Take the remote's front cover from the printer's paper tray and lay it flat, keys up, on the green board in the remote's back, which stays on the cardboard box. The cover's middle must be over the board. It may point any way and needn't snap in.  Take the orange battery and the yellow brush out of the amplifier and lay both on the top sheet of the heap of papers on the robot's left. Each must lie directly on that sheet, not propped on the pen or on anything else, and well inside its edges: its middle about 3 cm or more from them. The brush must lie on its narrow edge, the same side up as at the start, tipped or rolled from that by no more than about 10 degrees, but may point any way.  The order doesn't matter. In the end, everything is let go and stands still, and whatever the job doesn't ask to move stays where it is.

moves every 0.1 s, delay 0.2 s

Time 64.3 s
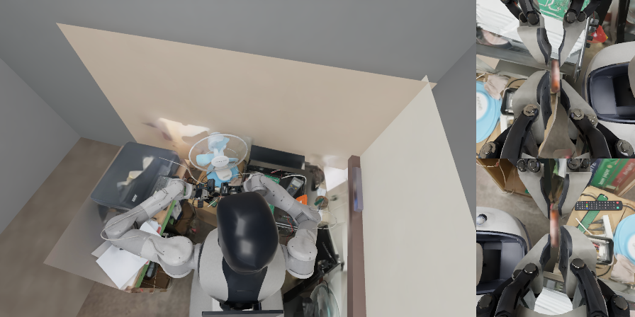C558 R477798362422563497496501600007e589783325 L473797361587550504505499400008e374739300

L499501499500500500494
hold
hold
hold
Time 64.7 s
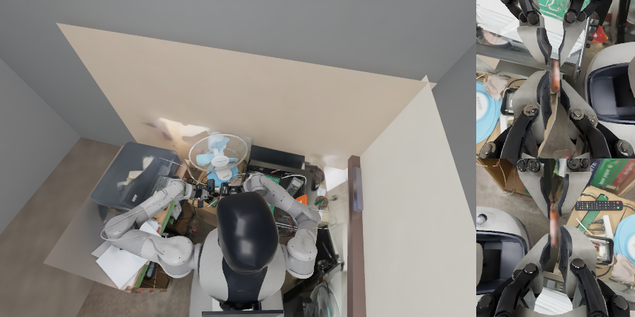C558 R477798362422563497496501600007e589783325 L473797361587550504505499400008e374739300

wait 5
R501500500500500500524
R501500500500500500524
R500500500500500500518
R500501498 L501499501
R500501498 L501499501
R500501498
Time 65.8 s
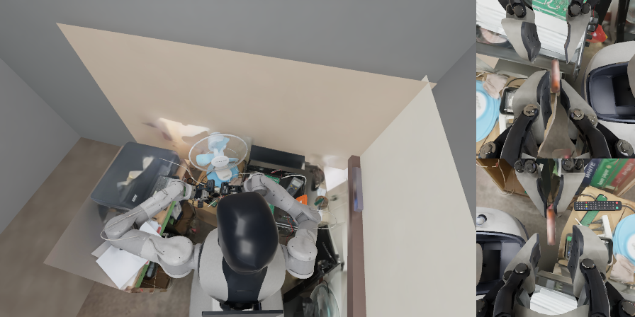C558 R477798362422562497497500600029e590783325 L472798361586550504505499400008e374739300

R499501498
R499501498
R499502499
R511493499
R522484499
R531481502 L485498501
R533482502 L470496501
R535486503 L456496502
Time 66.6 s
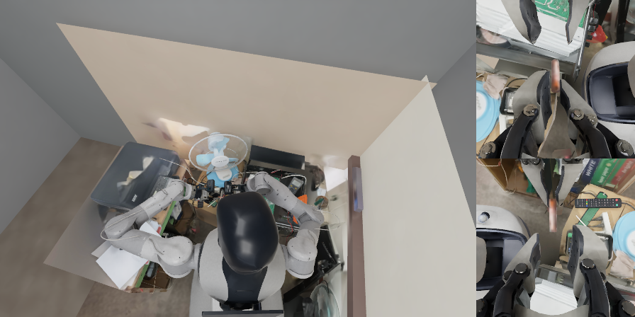C558 R483794362422562497496501600029e594781324 L472798361587550503504499400008e374738299

R536488504 L453496500500498501494
R533491504 L450499495499494501494
R530492504 L450500489499491501494
R516496502 L450504480499488501494
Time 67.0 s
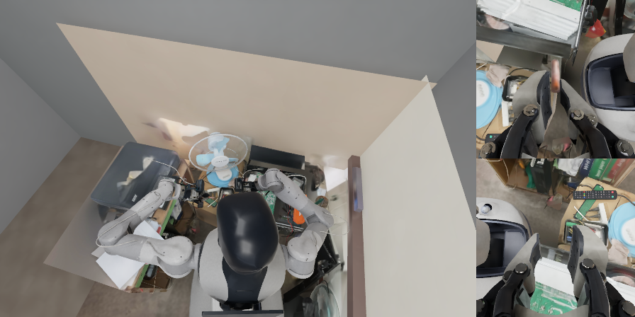C558 R496788364422562497496501600029e603776320 L456796360587550505506499400008e371734291

R505499501 L452506474500486500494
R500501498 L452509470499484500494
R500501498e504493501 L453509468498483501494
R500501498e504493501 L454509467498482501494
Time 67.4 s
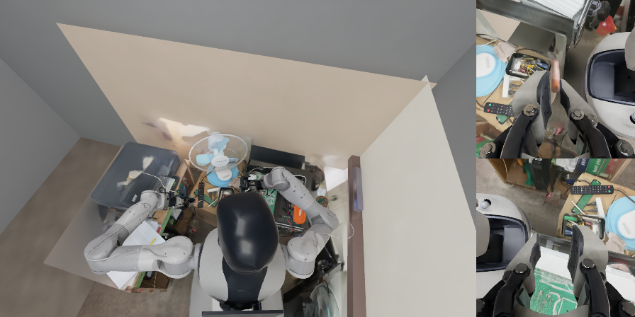C558 R502786365422562497497500600029e607774318 L436797352584550520523500403008e369726274

R500502499 L454508467499482500494e511464469
R499501498 L454509467499483500494e513465478
R499501498 L453511466498483501494
R499501499 L452511468498483501494
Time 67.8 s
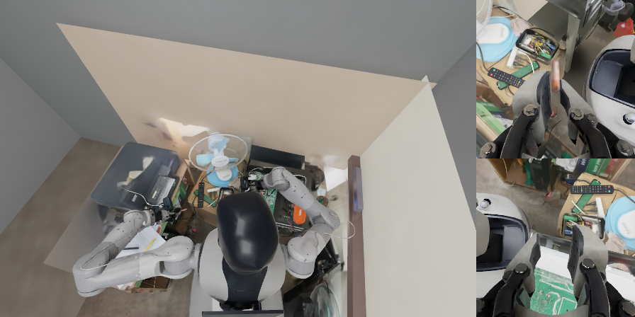C558 R502786365422563497497500600029e608773318 L418799340577549541547500412008e373714258

L451511468498483501494
R499501499 L451512471498484501494
R499501498 L452514473498486501494
R499501498 L453516478499488501494e497501509
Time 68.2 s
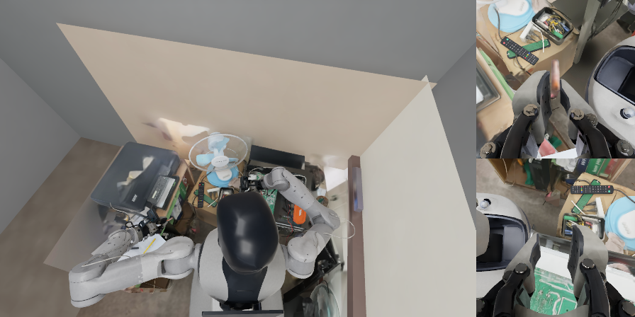C558 R502786365422563497497500600029e608773318 L400802328565550557566500425008e377706253

L453518481499489501494e494505514
L455521483498492501494
Re502495501 L456522485498493501494
Re503495501 L457522488499494500494
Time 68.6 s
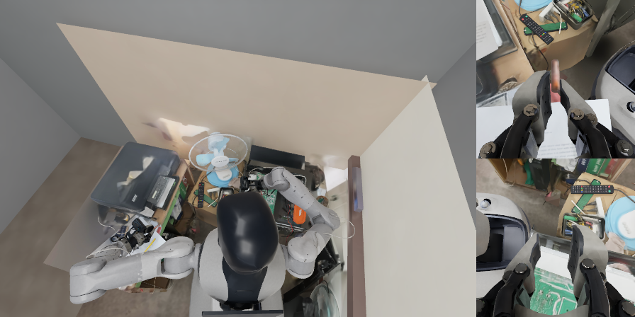C558 R502787365422563497497500600029e608772318 L382808320555550567577500436008e376707256

L457522489499495500494
L463519491499496501494
L469516491499496501494
L483509494
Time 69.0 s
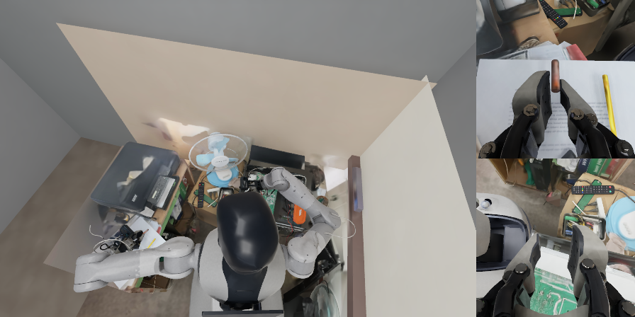C558 R502787365422563497496500600029e608771319 L366816315550550571582499443008e372715262

L494505496
hold
hold
hold
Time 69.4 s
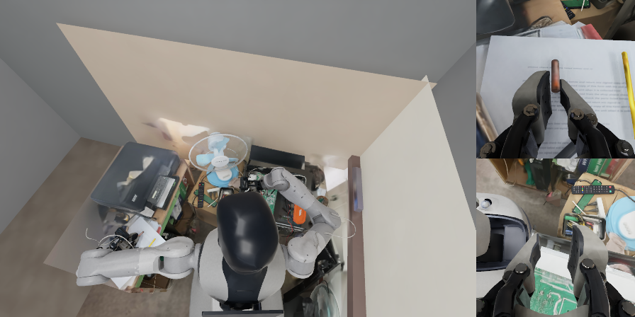C558 R502787365422563497496501600029e608771319 L360819314548551572583500445008e370720265

L500502500
L500503500
L500504499
L500505499
L500505499
L501504500
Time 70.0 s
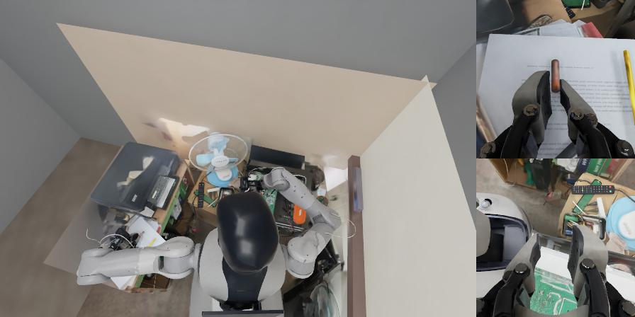C558 R502787365422563497496501600029e608771319 L360820314548551572583500445008e370720266

L500503500
L500504500
L500504499
L500504499
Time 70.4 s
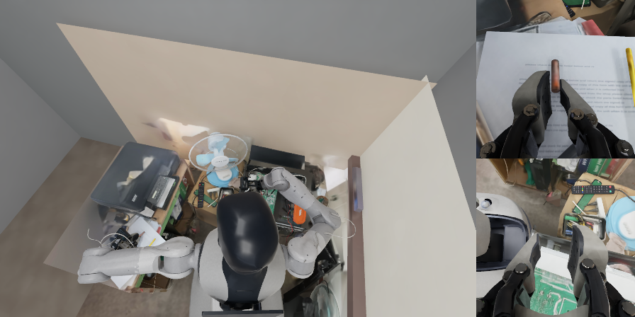C558 R502787365422563497496501600029e608771319 L360821314548551572583500445008e370722267

L499503499
L500502499
L500500500
hold
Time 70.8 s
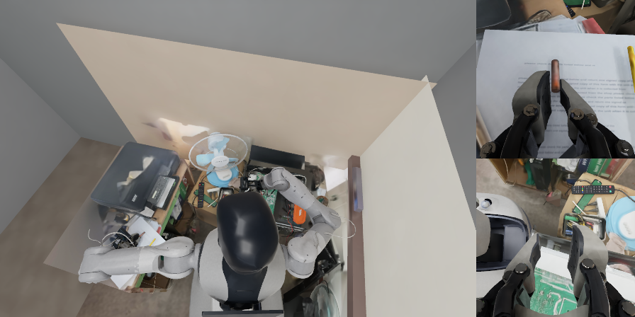C558 R502787365422563497496501600029e608771319 L360822314548550572583500445008e370723268

hold
hold
L500500500500500500529
L500500500500500500529
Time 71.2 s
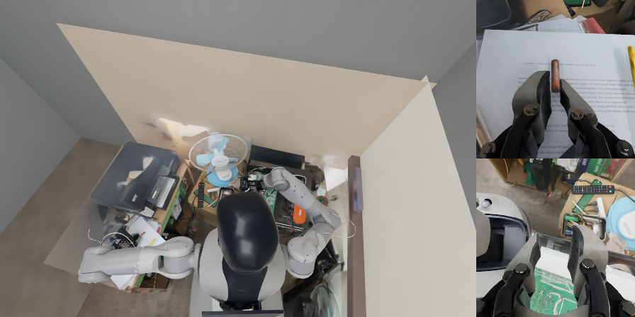C558 R502787365422563497496501600029e608771319 L360822314548550572583500445008e370722267

L500501500500500500523
L500501500500500500506
hold
hold
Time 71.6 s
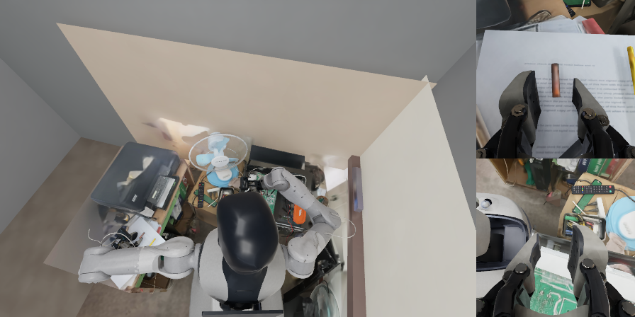C558 R502787365422563497496501600029e608771319 L360822314548550572583500445034e370722267

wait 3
L499490498
L498479497
L496468498
L497465499
L497467499
